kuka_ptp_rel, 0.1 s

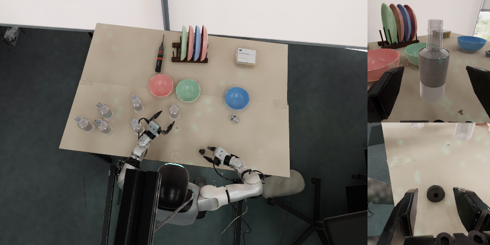R joints -62 -81 109 1 68 -42 29, 228 -122 51, 27 87 -40, 94 -33 -7, 44. L joints -19 33 -12 -1 -30 -1 -14, 364 99 101, 84 -55 -1, -55 -84 1, 78. Camera -32 -43 1367, 29 4 -96, 15 -99 0

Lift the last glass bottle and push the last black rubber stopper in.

R: PTP_REL {A1 0.93, A2 1.25, A3 -0.25, A4 1.66, A5 0.06, A6 -1.29, A7 0.43}
R: GRIP(44.0)
L: PTP_REL {A1 -0.51, A2 -0.26, A3 -0.17, A4 0.55, A5 0.15, A6 -0.06, A7 -0.01}
L: GRIP(78.4)
